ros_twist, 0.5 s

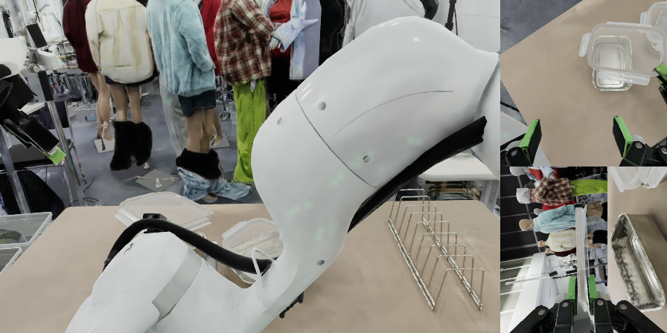R 441 147 165, 99 1 -15, -15 6 -99, 10. L 472 346 318, 46 -17 -87, -55 -82 -13, 81. Camera -153 -49 560, 91 5 -41, 3 -100 -5

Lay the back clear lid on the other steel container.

right_twist: {linear: {x: -0.005, y: 0.008, z: -0.041}, angular: {x: -0.07, y: 0.03, z: 0.07}}
right_gripper: {position: 0.000}
left_twist: {linear: {x: 0.000, y: 0.000, z: 0.000}, angular: {x: 0.00, y: 0.00, z: 0.00}}
left_gripper: {position: 0.081}
